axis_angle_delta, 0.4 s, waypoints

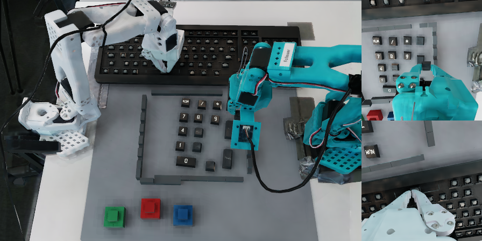R -147 -91 24, 0 0 -100, -15 -99 0, 0. L -38 61 60, -2 -1 -100, 2 100 -2, 15. Camera 228 -9 582, -42 -5 -91, -8 100 -1

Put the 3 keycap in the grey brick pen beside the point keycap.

left position: 4.0 -2.7 -0.9; rotation: 0.63 -0.25 -0.74 1.2; gripper: 0.0
